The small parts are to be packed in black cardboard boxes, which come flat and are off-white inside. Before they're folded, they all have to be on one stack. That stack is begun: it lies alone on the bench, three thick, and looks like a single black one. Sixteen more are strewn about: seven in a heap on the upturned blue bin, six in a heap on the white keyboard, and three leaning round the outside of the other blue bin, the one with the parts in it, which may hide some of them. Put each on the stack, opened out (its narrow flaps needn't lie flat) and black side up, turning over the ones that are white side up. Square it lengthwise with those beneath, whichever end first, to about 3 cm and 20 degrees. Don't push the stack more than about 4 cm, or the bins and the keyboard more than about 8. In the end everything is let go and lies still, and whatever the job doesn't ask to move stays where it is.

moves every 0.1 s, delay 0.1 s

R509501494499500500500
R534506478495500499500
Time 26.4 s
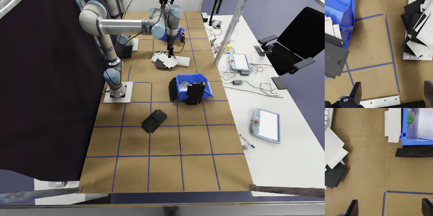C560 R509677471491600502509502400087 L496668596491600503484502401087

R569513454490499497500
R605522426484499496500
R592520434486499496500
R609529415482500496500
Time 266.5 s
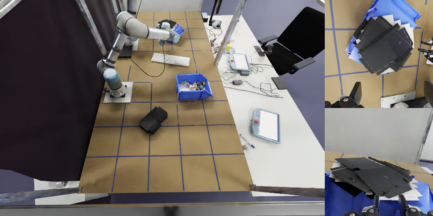C560 R509712625517516597595471488031 L511655680491596472505473404087

R500500500483486410500
R500500500482485407500
R500501500487488424500
R500502500491491442500
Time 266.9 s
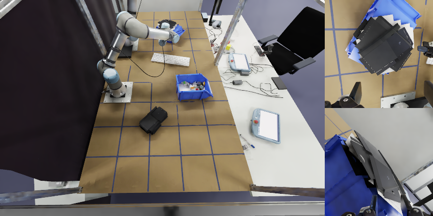C560 R509712625518516597556417503036 L511655680491596472505473404087

R499503500495494460500
R500504500499496475500
R500504500501498484500
R500504500502498489500
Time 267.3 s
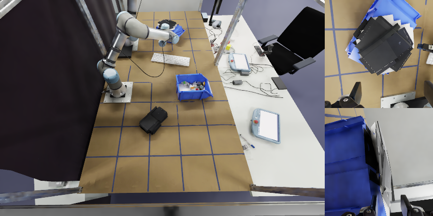C560 R509713625517513598519402510036 L511655680491596472505473404087

R500505500502498491500
R500506500502498492500
R500507500502499492500
R500507500502499493500
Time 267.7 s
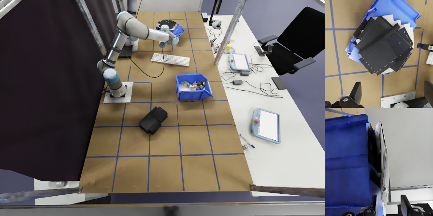C560 R509713625517510598510401508036 L511655680491596472505473404087

R500507500502499493500
R500507500503499493500
R500506500502499494500
R500505499501499496500
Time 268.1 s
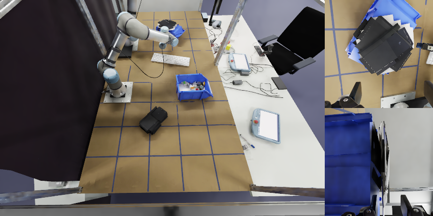C560 R509714625516507598504400506036 L511655680491596472505473404087

R499504499
R499504499
R499504500
R500503500
